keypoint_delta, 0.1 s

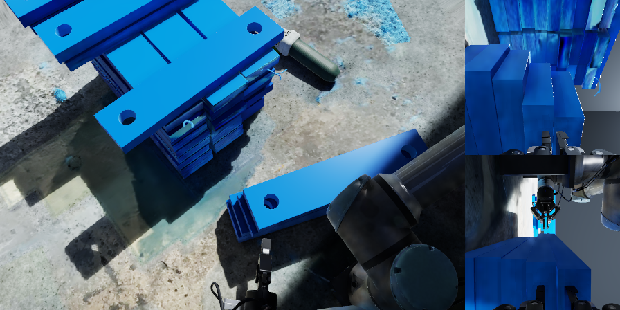R 549 968 434, -95 -1 -31, 1 -100 0, 22. L 85 967 199, 12 1 99, 0 -100 1, 9. Camera 1100, 0 91 42, 100 0 0

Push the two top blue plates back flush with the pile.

R492497498501497499500506499 L500500500500496500500505500
